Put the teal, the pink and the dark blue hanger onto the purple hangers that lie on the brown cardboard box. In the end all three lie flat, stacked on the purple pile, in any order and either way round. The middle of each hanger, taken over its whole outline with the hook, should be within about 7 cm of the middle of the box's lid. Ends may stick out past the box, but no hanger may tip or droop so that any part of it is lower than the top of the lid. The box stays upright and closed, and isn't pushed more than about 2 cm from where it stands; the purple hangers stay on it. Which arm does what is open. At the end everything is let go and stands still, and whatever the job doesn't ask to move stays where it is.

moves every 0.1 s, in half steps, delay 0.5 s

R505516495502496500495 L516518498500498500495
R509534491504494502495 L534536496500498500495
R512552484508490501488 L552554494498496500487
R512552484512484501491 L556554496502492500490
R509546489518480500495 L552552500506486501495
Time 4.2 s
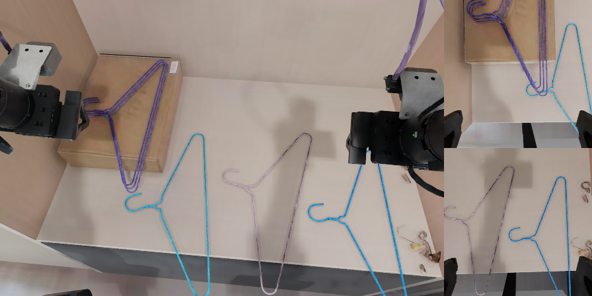C559 R561597309505588547599500490090 L434597321505588546599500488090

R504526500518482500500 L533532504508486501500
R502528502518480500489 L531532506508484499490
R504534502518478500489 L535536508508484499490
R509550493518478500494 L546552501506486501494
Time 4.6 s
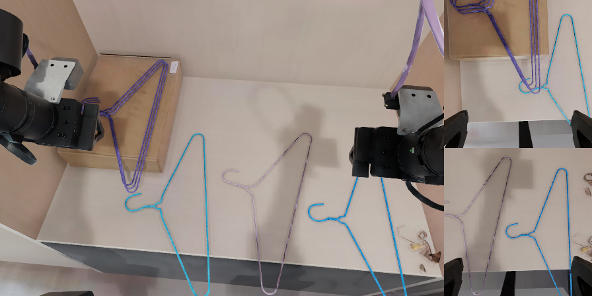C559 R563605307504589546599501489079 L441605320507590543599499486078

R504536496516480500500 L538538502506488499500
R502534498518478500490 L535536504508486499490
R504534500520476500490 L537538508508484499490
R507550493520476500494 L549552502506486501494
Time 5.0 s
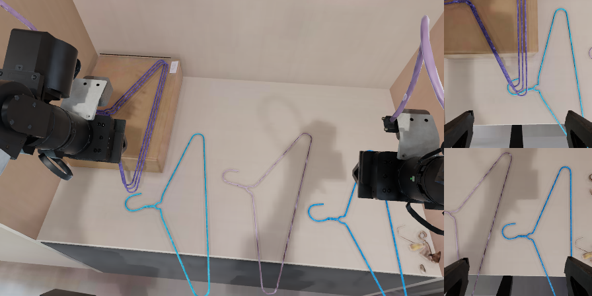C559 R566613304501587550600502494069 L449613319505590543599499489069

R502536496518478500500 L539540504504488500500
R500534500518476498490 L537544506504484502490
R502534500520476498490 L539548508504484502490
R505548493520476500494 L549562502504486502495
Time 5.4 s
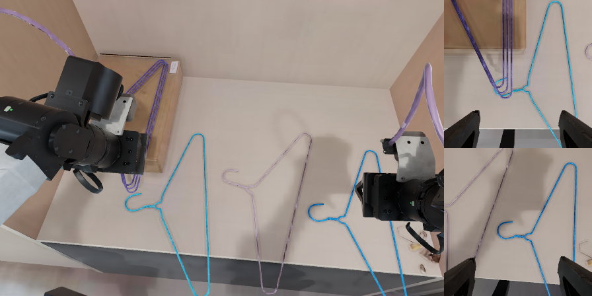C559 R569622301497585553600503500059 L457622318504591542600499491059

R502538496516478500500 L537550504502488502500
R502538498518478500490 L535548506504486502490
R504542500518476500490 L541548507506484501490
R505556491518476502494 L551560502504486502494
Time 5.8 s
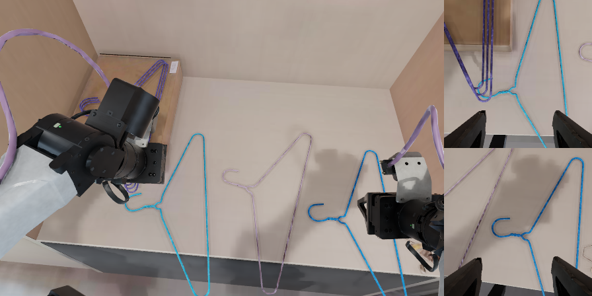C559 R571631299494582557600504506049 L465629317504590543600499493050

R500542496516478502500 L536550502502488502500
R498538498518478502491 L533546504504486502490
R498530500518480500491 L533542506504486502490
R500536496516482502495 L536546502504490502495
